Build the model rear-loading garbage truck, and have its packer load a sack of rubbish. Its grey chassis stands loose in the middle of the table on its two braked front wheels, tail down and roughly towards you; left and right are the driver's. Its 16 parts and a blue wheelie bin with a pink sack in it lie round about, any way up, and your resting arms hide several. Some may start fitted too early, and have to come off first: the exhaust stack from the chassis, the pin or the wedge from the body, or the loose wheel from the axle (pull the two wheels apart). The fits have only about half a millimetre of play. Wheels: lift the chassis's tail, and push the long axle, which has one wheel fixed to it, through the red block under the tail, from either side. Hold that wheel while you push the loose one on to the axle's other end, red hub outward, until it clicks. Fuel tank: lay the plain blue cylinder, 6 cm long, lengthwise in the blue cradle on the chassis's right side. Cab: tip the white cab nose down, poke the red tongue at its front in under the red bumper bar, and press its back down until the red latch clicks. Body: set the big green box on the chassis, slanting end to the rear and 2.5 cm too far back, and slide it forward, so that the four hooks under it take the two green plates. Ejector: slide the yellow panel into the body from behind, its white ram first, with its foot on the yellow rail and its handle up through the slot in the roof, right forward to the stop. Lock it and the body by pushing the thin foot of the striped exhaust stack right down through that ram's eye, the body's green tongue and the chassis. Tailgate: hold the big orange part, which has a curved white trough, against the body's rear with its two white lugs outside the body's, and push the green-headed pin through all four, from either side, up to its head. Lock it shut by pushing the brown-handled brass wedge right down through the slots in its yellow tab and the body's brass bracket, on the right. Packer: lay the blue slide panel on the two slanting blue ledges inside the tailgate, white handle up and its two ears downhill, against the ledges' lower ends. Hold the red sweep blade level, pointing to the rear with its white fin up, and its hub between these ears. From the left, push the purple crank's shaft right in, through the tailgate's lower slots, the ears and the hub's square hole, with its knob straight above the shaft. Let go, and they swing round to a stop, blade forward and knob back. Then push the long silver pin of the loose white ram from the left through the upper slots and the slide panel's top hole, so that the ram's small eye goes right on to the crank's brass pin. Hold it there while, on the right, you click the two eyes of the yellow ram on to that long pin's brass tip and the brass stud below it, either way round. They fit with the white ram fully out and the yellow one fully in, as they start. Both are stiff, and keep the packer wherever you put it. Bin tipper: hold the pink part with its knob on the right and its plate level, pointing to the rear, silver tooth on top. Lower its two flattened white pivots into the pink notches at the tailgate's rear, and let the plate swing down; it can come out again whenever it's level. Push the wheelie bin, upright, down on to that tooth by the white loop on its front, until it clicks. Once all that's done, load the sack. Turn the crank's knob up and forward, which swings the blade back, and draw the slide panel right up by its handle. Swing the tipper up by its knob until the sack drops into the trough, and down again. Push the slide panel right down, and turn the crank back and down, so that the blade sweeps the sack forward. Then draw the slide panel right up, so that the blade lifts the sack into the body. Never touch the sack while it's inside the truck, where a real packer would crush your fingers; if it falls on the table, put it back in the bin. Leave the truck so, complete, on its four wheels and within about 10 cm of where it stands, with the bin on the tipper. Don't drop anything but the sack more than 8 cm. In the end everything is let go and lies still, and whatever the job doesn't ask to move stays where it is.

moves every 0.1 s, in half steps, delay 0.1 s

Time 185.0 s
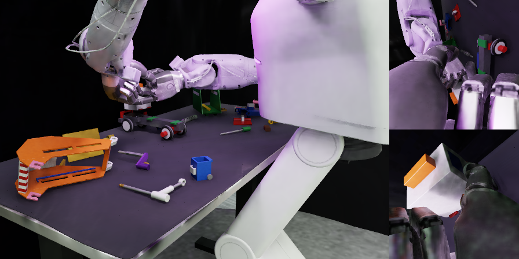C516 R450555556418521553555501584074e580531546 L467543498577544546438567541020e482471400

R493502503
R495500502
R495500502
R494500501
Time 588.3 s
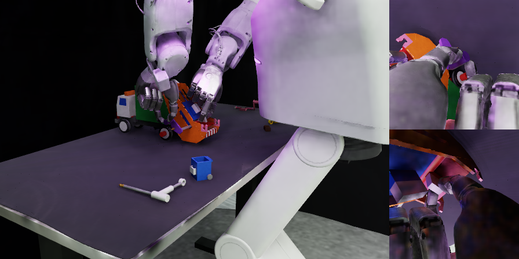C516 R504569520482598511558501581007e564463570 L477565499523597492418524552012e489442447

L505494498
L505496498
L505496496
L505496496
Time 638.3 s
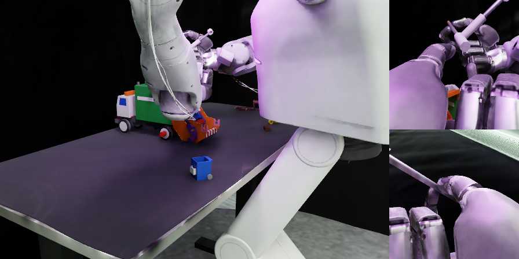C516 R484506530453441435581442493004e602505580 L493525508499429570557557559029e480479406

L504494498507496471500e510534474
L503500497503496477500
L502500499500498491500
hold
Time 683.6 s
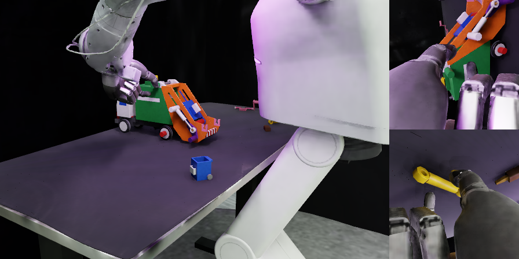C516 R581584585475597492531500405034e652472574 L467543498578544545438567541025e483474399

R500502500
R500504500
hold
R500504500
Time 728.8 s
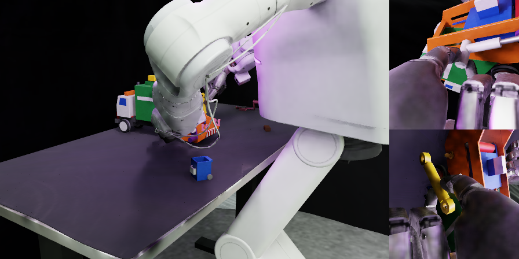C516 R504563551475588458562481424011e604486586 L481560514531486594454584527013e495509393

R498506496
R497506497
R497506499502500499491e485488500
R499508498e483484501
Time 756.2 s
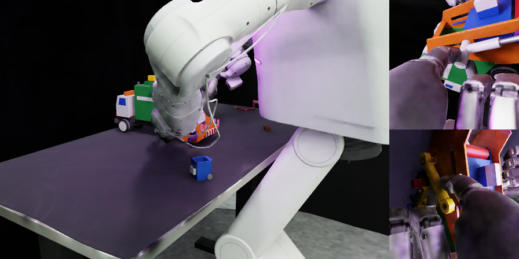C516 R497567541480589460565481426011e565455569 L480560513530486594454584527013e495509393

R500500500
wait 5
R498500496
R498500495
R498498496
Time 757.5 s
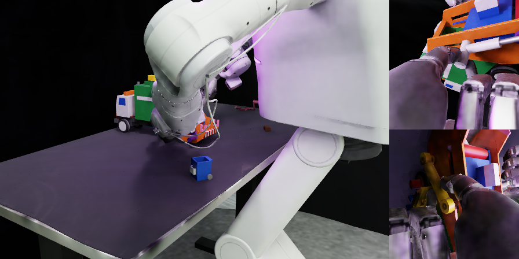C516 R497567540480589460565481426011e564455568 L480560513530486594454584527013e495509393

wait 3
R500498500
R502498499
R500498496
R498498495
R497498493
R496498491
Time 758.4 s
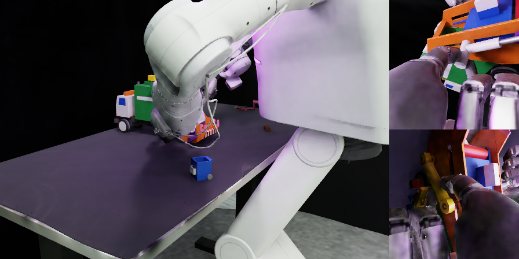C516 R497567540480590460565481426011e564455568 L480560513530486594454584527013e495509393

R495498489
R500500500500500500491
R500500500
L503500503
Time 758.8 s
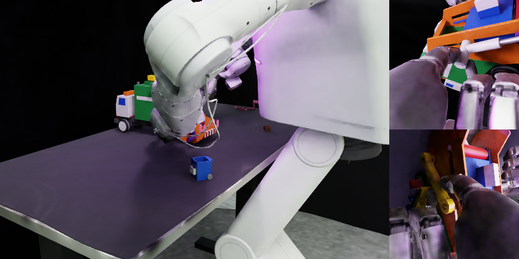C516 R497567540480590460564481426011e564455568 L480560513530486594454584527013e495509393

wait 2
R501498497
R501496497
R500496496
R498498495
R497498493
R496498491
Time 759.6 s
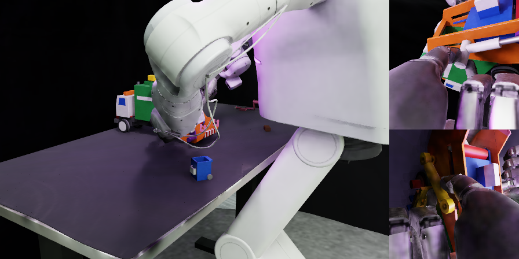C516 R497567540480590461564481425011e564454568 L480560513530486594454584527013e495509393

R495498489
R495498489
R500500500500500500491 L504500500
L505500502
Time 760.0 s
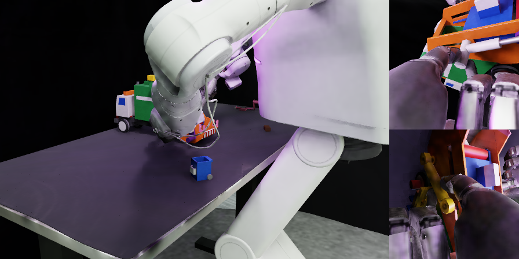C516 R496567540480590461564482425011e563454567 L480560513530486594453584527013e495509393

L505500502
R502498499 L505500502
R503496501 L505500502
R502496499 L504500500
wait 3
R502500499
R503500503
hold
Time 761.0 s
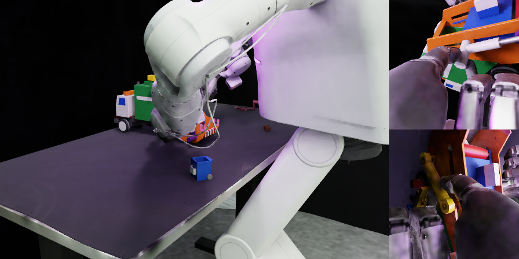C516 R497566540480590461564482425011e564454568 L480560513530486594454584527013e495509393

R503498503
R504500505
R505500507
R505500507
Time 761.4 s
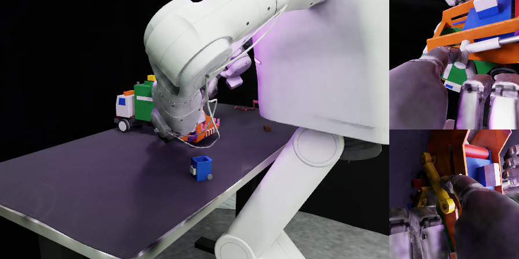C516 R497566541480590461564482425011e564454568 L480560513531486594454584528013e495509393

R504500505
R504500505
R505500507
R502500505
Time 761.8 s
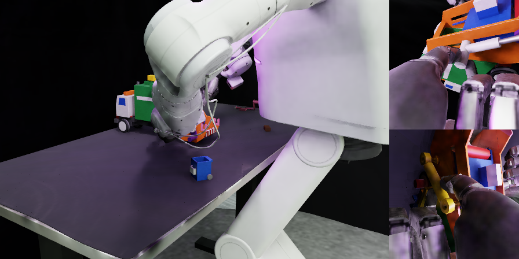C516 R498566542480590461564482425011e565454569 L480560513531486594454584528013e495509393

hold
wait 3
R501502502498496501491
R499502503496492502491
hold
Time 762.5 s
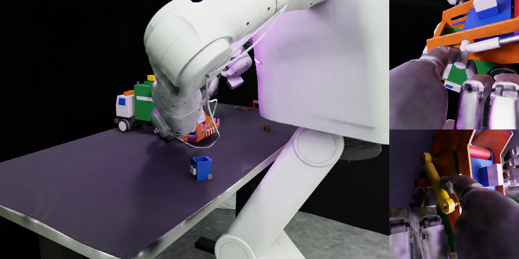C516 R498566543481589459566481427011e565454569 L480560513531486594454584528013e495509393

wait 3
R499500498
R498500496
R498500495
R497500493
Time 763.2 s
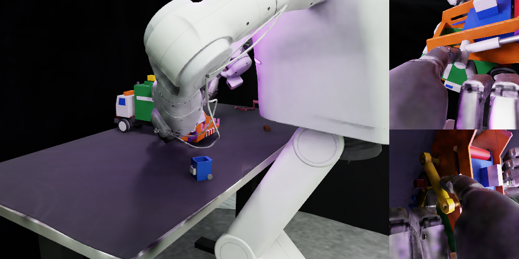C516 R498566542481589459567481428011e566454569 L480560513531486594454584528013e495509393

R495500493
R496500495
R496500495
R495500493
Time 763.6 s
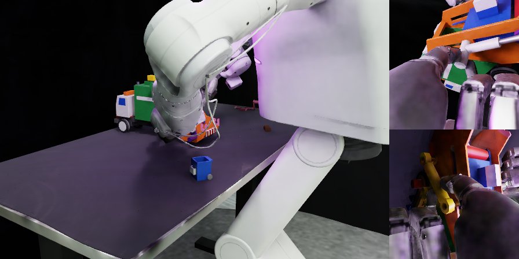C516 R497566541481589459567481428011e565454569 L480560513530486594454584527013e495509393

R498500495
R500500500
R500500500
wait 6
R499500498498500501491
hold
hold
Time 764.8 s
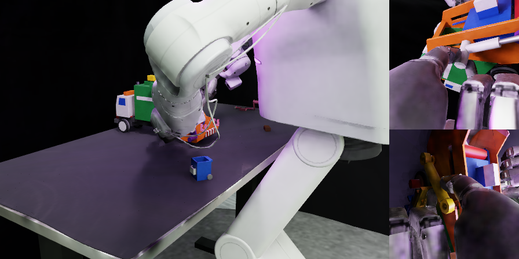C516 R497566541481589458567481428011e565455569 L480560513530486594454584527013e495509393

hold
R500500500496500502491
hold
hold
hold
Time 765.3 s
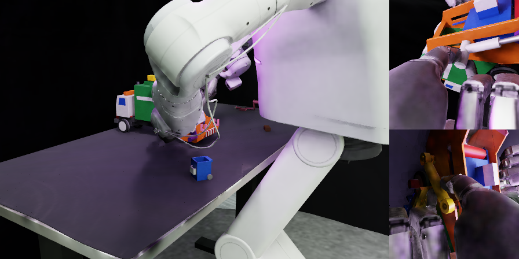C516 R497566540480588457567480428011e565455569 L480560513531486594454584527013e495509393

hold
hold
R500500500498500501491
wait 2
R499500498498500501491
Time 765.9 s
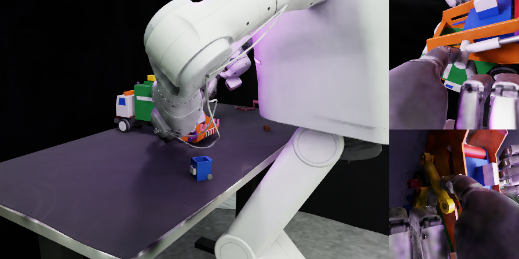C516 R497566540480588456567480428011e565455570 L480560513531486594454584527013e495509393

hold
hold
R500500500499500503491
hold
R499500498498500501491
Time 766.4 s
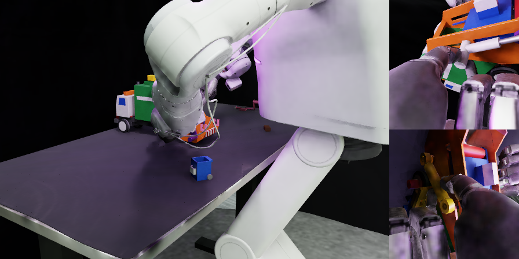C516 R497566540479587456567480429011e566456570 L480560513531486594454584527013e495509393

hold
R500500500498500501491
hold
R500500500498500501491
hold
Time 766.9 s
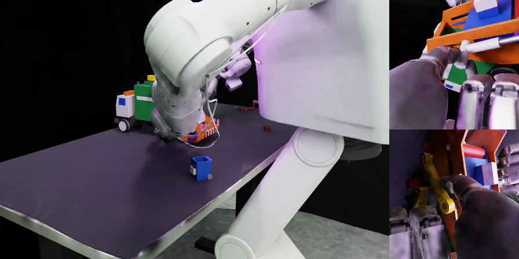C516 R497566540479587455567479429011e566456570 L480560513531486594454584527013e495509393

hold
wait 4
R499500498498500501491
hold
R499500498
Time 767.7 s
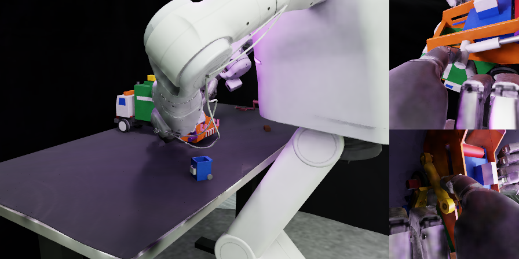C516 R497566540478586454567479429011e566457571 L480560513531486594454584527013e495509393

R498500496498500501491
hold
hold
R498500496499500503491
hold
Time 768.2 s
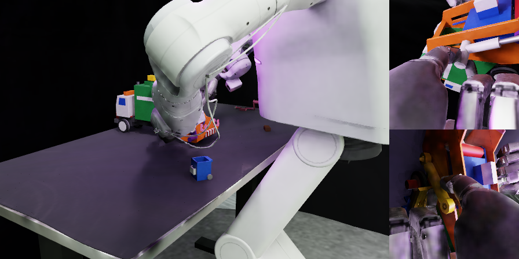C516 R496567540478586454567479429011e566457571 L480560513530486594454584527013e495509393

R500500500
hold
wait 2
R500500500500500500514
R500500500500500500513
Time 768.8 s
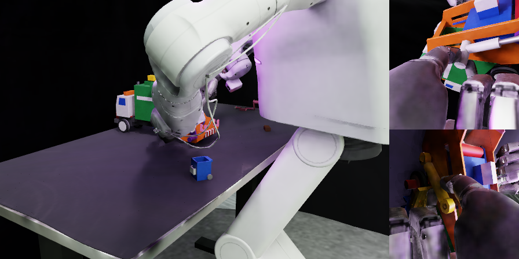C516 R496567540477586453567479429011e567457571 L480560513530486594454584527013e495509393

R500500500500500500509
hold
hold
hold
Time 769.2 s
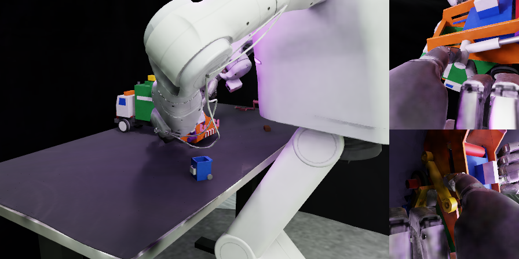C516 R496567540477586454567479429018e567457571 L480560513530486594454584527013e495509393

R502500499
R503500503
R506500504
R507500506
R505500507
R505500507
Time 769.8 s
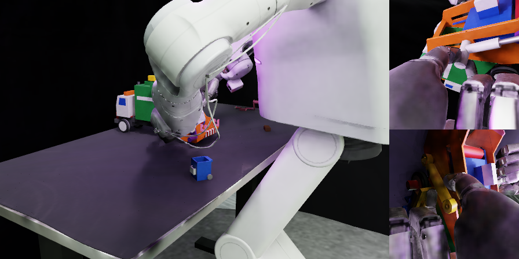C516 R498567540477585453567479429019e567457572 L480560513531486594454584527013e495509393

R506500508
R505500507
R502500505497494503500
R501498506492488508500
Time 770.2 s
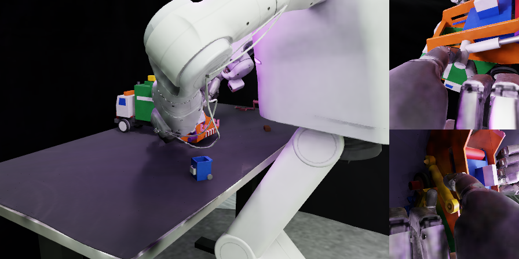C516 R498566541477585452570479431019e569457573 L480560513531486594454584527013e495509393

R501500508492486506500
R501500508492486506500
R501500508491486509500
R501502508491486509500
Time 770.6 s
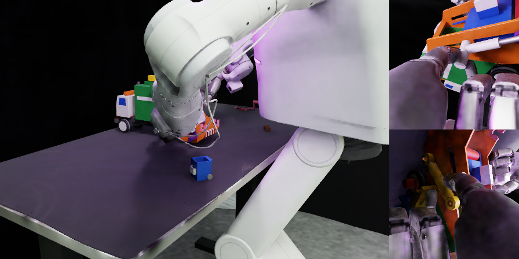C516 R498566542478579443578479441019e571460575 L480560513531486594454584527013e495509393

R501502508492486506500
R501500506492486506500
R501500506491486509500
R503500507491486509500
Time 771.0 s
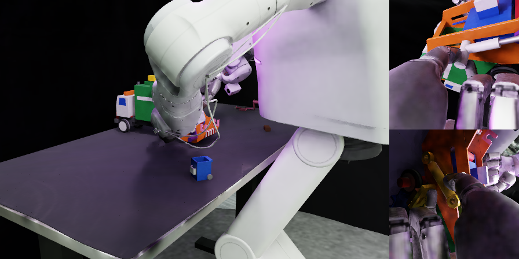C516 R498566543481574436586480452019e573463577 L480560513531486594454584527013e495509393

R502500505495492504500
hold
hold
hold
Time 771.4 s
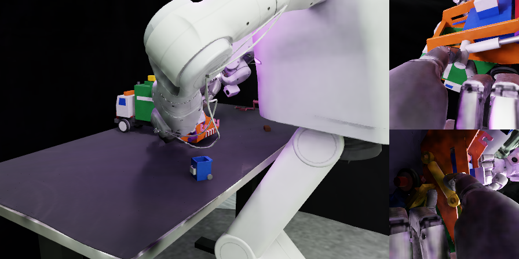C516 R499566544482572433588481456019e574465578 L480560513531486594454584527013e495509393

R501502502499502498480
R501502502499502498480
R498500501
hold
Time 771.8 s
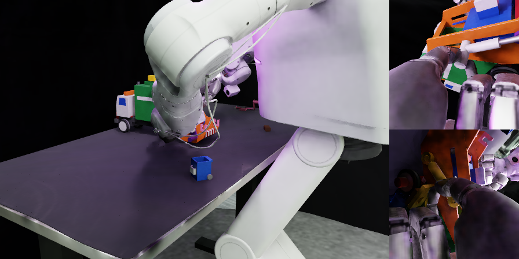C516 R499566544482572433587481455000e574465578 L480560513531486594454584527013e495509393

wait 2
R499500498
R498500496
R498500495
R498500495
R498500495
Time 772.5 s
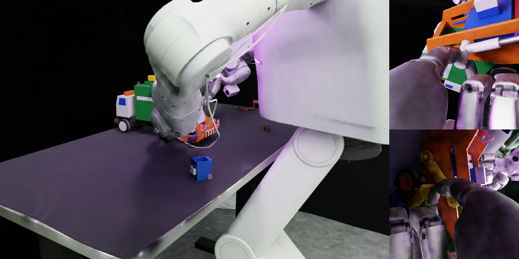C516 R498566543482572433587480455000e574465578 L480560513531486594454584527013e495509393

R497500493
R497500493
R496500495
R496500495
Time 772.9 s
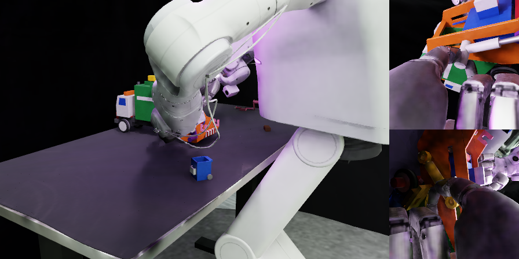C516 R498566542482572433587480455000e573466577 L480560513531486594454584527013e495509393

R498500495
R498498495
R497498493
R497500493
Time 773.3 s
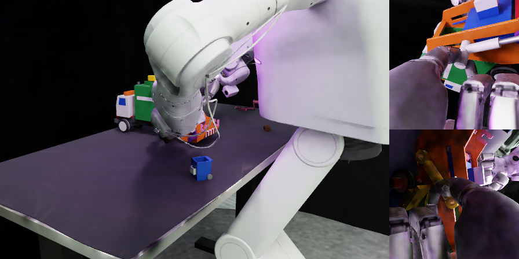C516 R497566541482572433587480455000e573466577 L480560513531486594454584527013e495509393

R497500493
R498500495
R500500500
hold
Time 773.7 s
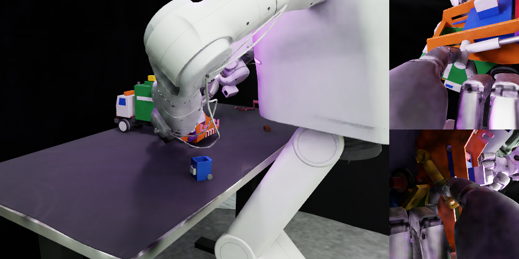C516 R497566541482572433587480455000e572466577 L480560513531486594454584527013e495509393

hold
hold
L500500500500500500517
L500500500500500500517
L500500500500500500512
